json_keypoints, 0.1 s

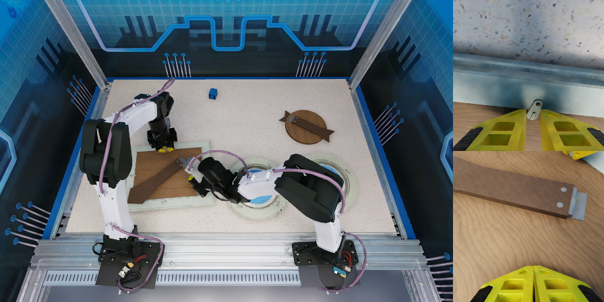R 247 129 31, 39 69 -61, 87 -49 0, 0. L 368 235 32, -6 0 -100, 21 -98 -2, 10. Camera -108 4 844, 50 0 -87, 0 -100 0
{"right": {"points": [200.0, 45.8, 103.3, 237.8, 134.1, 30.6, 255.3, 124.3, 30.6]}, "left": {"points": [375.5, 235.2, 151.3, 371.0, 220.7, 31.3, 364.7, 250.3, 31.8]}}

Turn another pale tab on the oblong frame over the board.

{"right": {"points": [196.5, 37.5, 86.2, 230.8, 119.9, 5.4, 248.3, 110.1, 5.3]}, "left": {"points": [375.4, 226.2, 183.4, 377.5, 197.0, 64.6, 366.1, 243.2, 62.6]}}
